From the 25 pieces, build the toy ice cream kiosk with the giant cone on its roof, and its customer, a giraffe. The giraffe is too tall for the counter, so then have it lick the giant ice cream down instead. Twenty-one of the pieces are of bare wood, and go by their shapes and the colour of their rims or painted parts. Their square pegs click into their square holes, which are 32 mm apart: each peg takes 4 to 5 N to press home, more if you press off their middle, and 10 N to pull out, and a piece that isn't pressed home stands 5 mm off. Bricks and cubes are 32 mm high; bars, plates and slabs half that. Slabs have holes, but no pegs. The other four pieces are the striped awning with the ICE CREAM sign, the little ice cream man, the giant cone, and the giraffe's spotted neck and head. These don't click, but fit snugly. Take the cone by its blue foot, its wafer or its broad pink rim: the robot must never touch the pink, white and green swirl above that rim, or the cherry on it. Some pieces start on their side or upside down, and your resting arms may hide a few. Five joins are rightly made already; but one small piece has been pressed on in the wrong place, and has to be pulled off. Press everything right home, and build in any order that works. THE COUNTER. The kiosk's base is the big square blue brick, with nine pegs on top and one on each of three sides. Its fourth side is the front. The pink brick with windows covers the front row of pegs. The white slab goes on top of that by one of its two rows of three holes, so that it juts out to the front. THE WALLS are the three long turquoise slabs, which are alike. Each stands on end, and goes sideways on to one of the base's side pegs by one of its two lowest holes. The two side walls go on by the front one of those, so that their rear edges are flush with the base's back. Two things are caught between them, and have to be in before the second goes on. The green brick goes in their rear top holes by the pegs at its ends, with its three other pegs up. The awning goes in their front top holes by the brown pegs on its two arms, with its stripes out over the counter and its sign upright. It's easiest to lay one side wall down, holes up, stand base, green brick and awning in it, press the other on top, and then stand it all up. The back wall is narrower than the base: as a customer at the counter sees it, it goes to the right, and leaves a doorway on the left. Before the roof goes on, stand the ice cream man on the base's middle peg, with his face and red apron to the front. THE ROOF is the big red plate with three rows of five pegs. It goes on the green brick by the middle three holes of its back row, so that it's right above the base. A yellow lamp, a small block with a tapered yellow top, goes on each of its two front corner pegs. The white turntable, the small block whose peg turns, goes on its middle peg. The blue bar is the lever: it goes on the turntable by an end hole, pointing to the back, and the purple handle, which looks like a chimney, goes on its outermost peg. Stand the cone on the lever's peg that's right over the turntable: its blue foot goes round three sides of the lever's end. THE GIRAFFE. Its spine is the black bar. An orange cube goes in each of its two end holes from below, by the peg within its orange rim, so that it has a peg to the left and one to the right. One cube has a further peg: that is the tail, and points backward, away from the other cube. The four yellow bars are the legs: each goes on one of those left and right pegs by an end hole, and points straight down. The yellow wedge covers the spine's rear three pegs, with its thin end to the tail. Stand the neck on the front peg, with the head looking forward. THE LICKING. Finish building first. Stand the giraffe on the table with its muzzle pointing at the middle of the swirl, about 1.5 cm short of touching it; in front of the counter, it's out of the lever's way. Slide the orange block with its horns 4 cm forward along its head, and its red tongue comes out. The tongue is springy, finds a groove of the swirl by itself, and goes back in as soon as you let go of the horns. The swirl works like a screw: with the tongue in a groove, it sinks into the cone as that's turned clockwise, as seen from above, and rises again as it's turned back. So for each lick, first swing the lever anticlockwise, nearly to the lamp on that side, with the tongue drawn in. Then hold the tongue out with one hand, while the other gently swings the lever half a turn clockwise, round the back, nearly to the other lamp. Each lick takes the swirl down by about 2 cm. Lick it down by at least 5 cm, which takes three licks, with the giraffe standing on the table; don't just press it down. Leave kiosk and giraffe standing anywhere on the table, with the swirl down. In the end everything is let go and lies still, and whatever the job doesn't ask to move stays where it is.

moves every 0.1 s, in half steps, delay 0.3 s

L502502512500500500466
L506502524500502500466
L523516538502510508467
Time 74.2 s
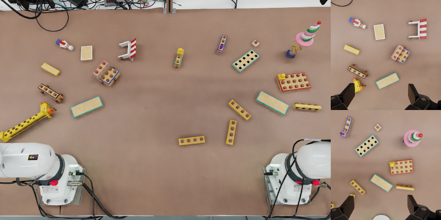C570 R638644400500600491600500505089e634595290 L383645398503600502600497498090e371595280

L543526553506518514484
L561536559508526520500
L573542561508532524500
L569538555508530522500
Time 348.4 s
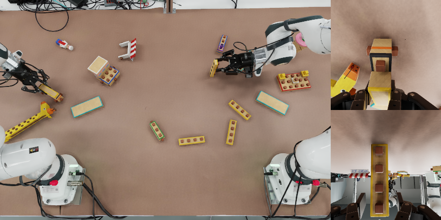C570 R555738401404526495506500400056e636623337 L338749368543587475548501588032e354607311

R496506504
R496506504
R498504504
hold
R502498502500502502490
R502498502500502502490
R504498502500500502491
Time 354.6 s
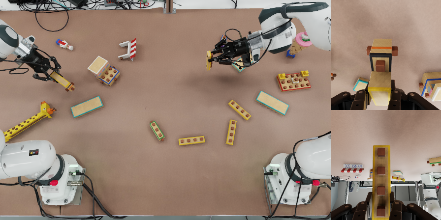C570 R541716398410541488513500401031e628608321 L360736379543588477557493582032e361603305

R454456499498492482490 L566470521
R452452499498492482490 L570470523498504498490
R450450497496492480490 L574468523498504498490
R446444499496490478490 L584466527498506498490
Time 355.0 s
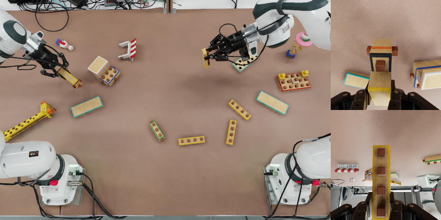C570 R535708396414549484518499402031e625606316 L371732382543587477561491579032e363602303

R454456501498492484490 L568470523
R456458503498494486490 L572470521498504498490
R460464501498494484490 L576468519498504496490
R460464503496494482490 L586464519498506496490
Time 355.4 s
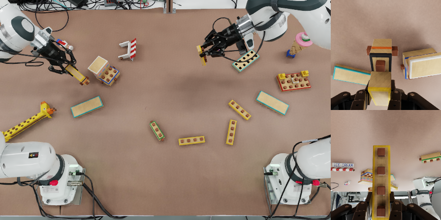C570 R528700394419556480522497402031e623604312 L382729385543587477564489576032e366601303

R466472505496496486490 L568470515
R466474503496494488490 L574468513498504498490
R470478502496494488490 L578468511498504496490
R470478502496494486490 L590464511498506496490
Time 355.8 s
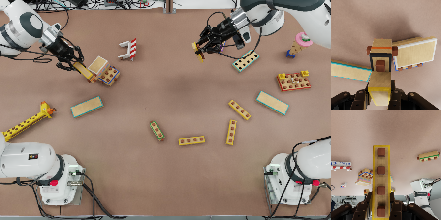C570 R523695394424561478524496403031e622603310 L392726387543587477567486573032e368601302

R474482502496494488490 L570470509
R474484502496496492490 L574470507498504498490
R476488502494496494490 L578468505498506496490
R478490502494498496490 L590464503498506496490
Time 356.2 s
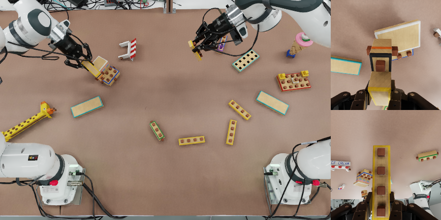C570 R520691393427565477526496404031e620603310 L403722388544587477569484570032e370600301

R482494502494498496490 L572470503498504496490
R484498502494498496490 L576468503498506496490
R484502502494498496490 L578468503498506496490
R484504502494498496490 L588464503498508496490
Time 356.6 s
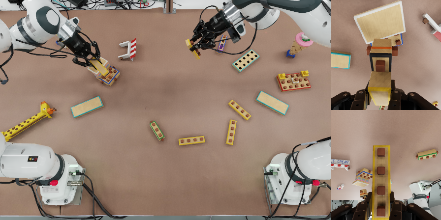C570 R518689393428565477526495404031e620603309 L414719387545586476572481567032e372600301

R484504504496498496490 L572470503498504496490
R486506506 L576468501498506496490
R486506506 L580466501498506496490
R486506508 L590462499498508494490
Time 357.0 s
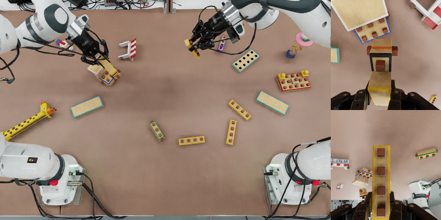C570 R517689392428565477527495404031e620603309 L425715387546586476575478563032e374600300

R486506508 L572468501496506496490
R488506508 L576468497496506496490
R488506510 L578468495496508494490
R488506510 L590464491496510494490
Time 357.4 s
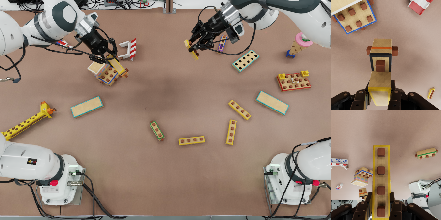C570 R516689392428565476527495404031e619603309 L436711386546585475577475559032e376600300

R488506510 L572470495494506496490
R488506510 L576470493494508494490
R488506510 L580468491494510494490
R488506510 L590464489496512492490
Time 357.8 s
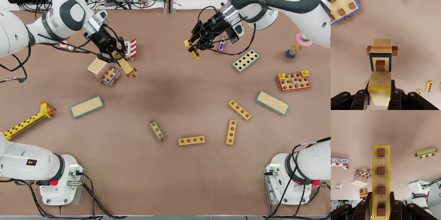C570 R516689391428565476527495404031e619603309 L446707384547584474579472554032e378600299

R490506510 L574472493494508494490
R494506508 L576472491494510494490
R500504506 L578470489494512492490
L590466485494514490490
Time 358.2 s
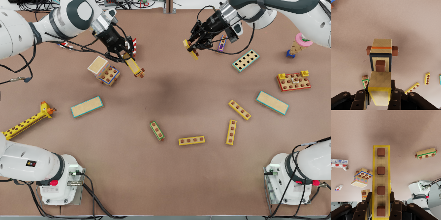C570 R515689392429566476527494404031e619604310 L457702381548583472581469549032e379600298

R504498498 L574474491494510492490
R506496496 L578474491492512492490
R506494494 L582472491492514492490
R506494494 L592468489492518490490
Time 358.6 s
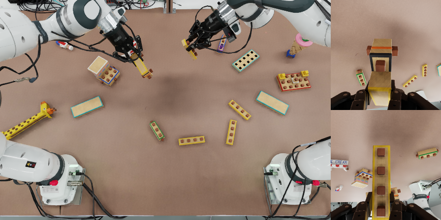C570 R514691393429566475527493404031e618605312 L466697377549582471583465544032e381600298

R506496494 L578476497492514492490
R506496494 L582476501492514490490
R506496494 L580476507492514490490
R506496494 L576478509492512492490
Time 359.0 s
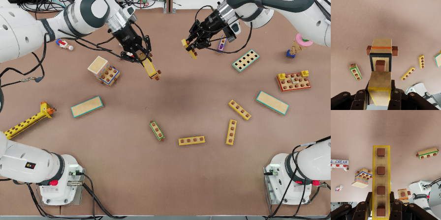C570 R514691394429566475527493404031e618605312 L476693374550580467585462537032e383601299

R506496494 L572482513492512492490
R506496494 L566486513492510494490
R506496494 L558488515492510496490
R504496494 L546494515492506496490
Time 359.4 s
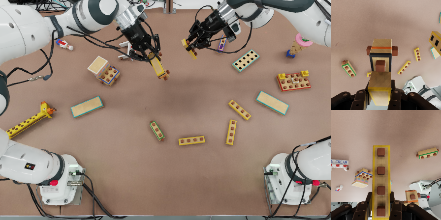C570 R514691393429566475527493404031e618605312 L485689373551578465585459532032e385602302

R504496494 L540496515492506498490
R504496494 L534498515492506498490
R504496496 L534496515492506500490
R504496496 L532498515492504500490
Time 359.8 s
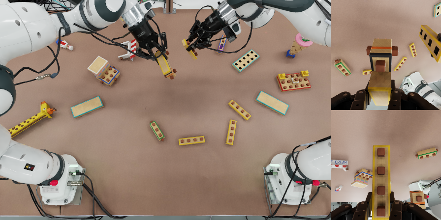C570 R514691393429566475527493404031e618605312 L491687373552577463585457530032e387604305

R504496496 L530500514492504500490
R502496494 L530500512492504500490
R502496494 L526502512492504502490
R502496494 L524502512494504502490
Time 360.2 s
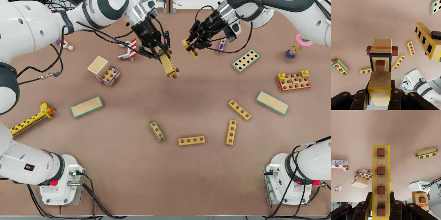C570 R515691393429566475527493404031e618605312 L494686373552576461585456528032e388605307

R504496496 L520504514494502502490
R504496496 L516506514494502502490
R504496496 L514506512494500504490
R504496496 L512508512494500504490
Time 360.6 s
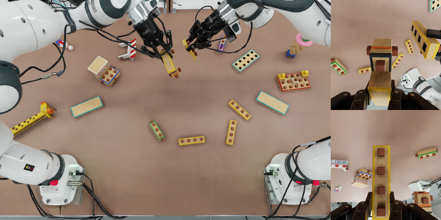C570 R514691393429566475527493404031e618605312 L496685373552575460585455527032e388606308

R504496496 L512506512494500504490
R504498496 L512506512494500504490
R502500496 L512506512494500504490
R502502496 L512508512494500504490
R502504496 L512508512494500504490
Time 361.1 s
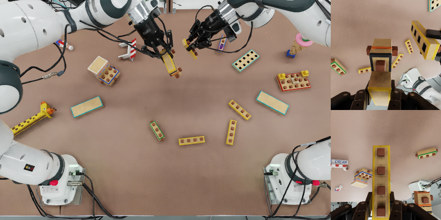C570 R515690393429566475527493404031e618605312 L496685373552575460585455527032e389606308

R502504496 L512506512494502504490
L510504512
L508502512
L508502512
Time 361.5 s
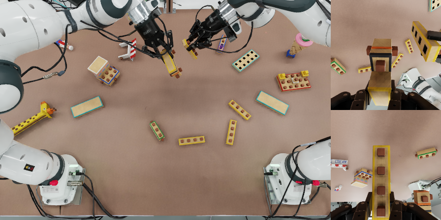C570 R515690393429566475527493404031e619604312 L496686373552575459585456528032e389606309

L506502512
L506504512
L506504510
L502502506
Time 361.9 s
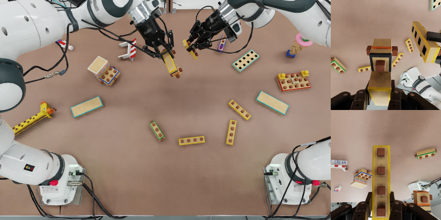C570 R515690392429566475527493404031e619604312 L497685373552575458586457528032e389607310

L502502504
hold
hold
R494504500
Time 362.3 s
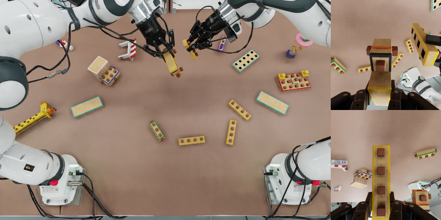C570 R515690392429566475527493404031e619604311 L497686374551575458586457528032e390608311

R490510500500500502490
R482514498
R476516496
R478512498
R474512500
R474512502
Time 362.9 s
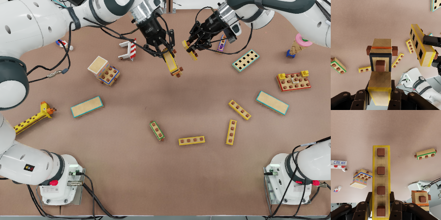C570 R514691392430567475527493404031e618604311 L497686375551575458586457528032e390609312

R476512504
R474512504
R470514504
R474512506
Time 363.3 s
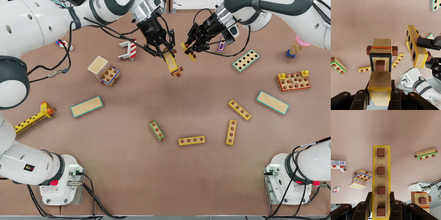C570 R513692390430567475528493404031e618604311 L497686375551575457586458528032e390609312

R474512506
R474510506
R476508508
R476506508498500506490
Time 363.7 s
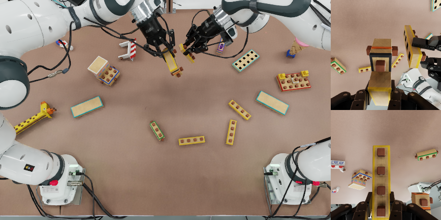C570 R511693390430567475528494404031e617605311 L497686375551575457586458528032e390609312

R478504508498500506490
R480504510498502506490
R480504510498502506490
R480504510498502506490
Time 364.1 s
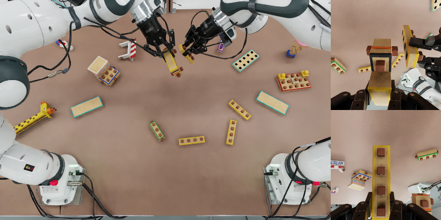C570 R511694390431568475528494404031e617605312 L497686375551575457586458528032e390609312

R480504508498500506490
R480504508496500506490
R482504508
R484500510
R484498512
R484496512
R488496510
